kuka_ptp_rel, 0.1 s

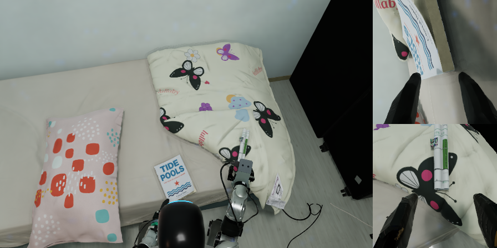R joints -35 -9 -27 -27 -8 69 7, 349 -263 197, 84 -25 -48, -29 -96 -1, 62. L joints -18 8 -32 41 75 8 29, 250 63 20, 87 -34 -35, -33 12 -94, 41. Camera -28 -20 1248, 49 -2 -87, -4 -100 0

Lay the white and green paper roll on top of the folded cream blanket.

R: PTP_REL {A1 -0.01, A2 0.00, A3 -0.01, A4 0.17, A5 0.00, A6 -0.11, A7 -0.01}
R: GRIP(63.4)
L: PTP_REL {A1 1.15, A2 0.64, A3 -0.11, A4 -1.66, A5 0.13, A6 0.18, A7 -0.40}
L: GRIP(42.0)
